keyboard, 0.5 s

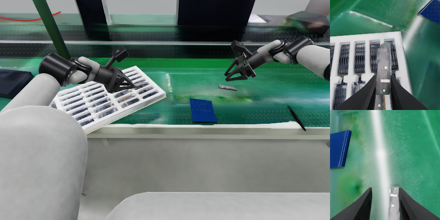R 264 385 573, -69 71 10, 14 0 99, 34. L -127 368 491, 67 63 39, 50 1 -87, 18. Base. Camera 457, 0 72 70, 100 -1 0

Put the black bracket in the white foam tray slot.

R> d38 f14 w8 i1 e5 L> a37 f12 s12 k1 q5 j1 x4
